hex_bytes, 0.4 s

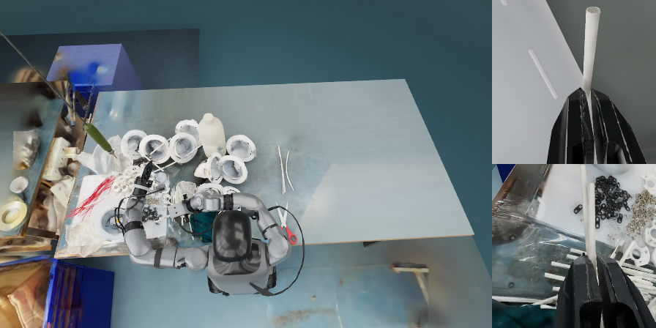R -293 1047 310, -73 67 -9, -36 -27 89, 5. L -375 898 465, 25 -24 94, -45 83 33, 4. Camera 1151, 0 89 46, 100 0 0

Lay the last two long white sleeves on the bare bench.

77F929428852858870FFF800800800800800800FFF
